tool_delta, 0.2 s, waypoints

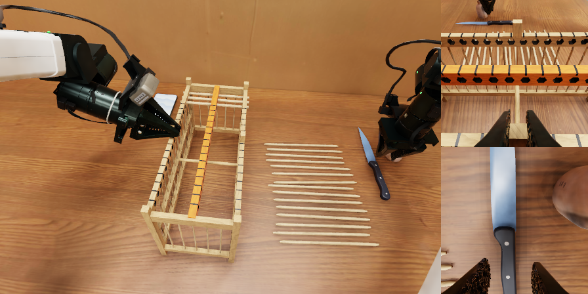R 416 463 388, 3 100 7, 99 -2 -10, 31. L -87 336 336, 91 40 -10, -11 0 -99, 12. Camera 523, 1 75 66, 100 -2 0

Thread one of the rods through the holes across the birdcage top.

R510492484497504481499 L493500502498498499488
